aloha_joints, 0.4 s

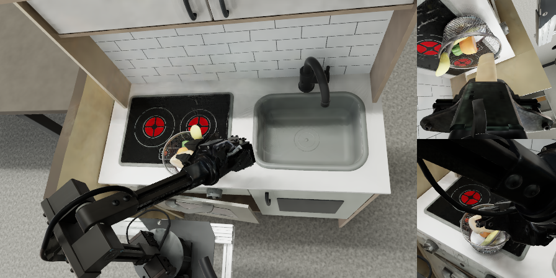R joints -49 -2 41 43 89 58, 193 -53 127, 20 77 -61, -87 42 25, 24. Camera -9 -250 737, 35 23 -91, 6 -97 -23
[-0.847, -0.043, 0.707, 0.745, 1.557, 1.008, 0.43]

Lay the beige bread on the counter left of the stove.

[-0.736, -0.244, 0.794, 0.776, 1.421, 1.015, 0.00]
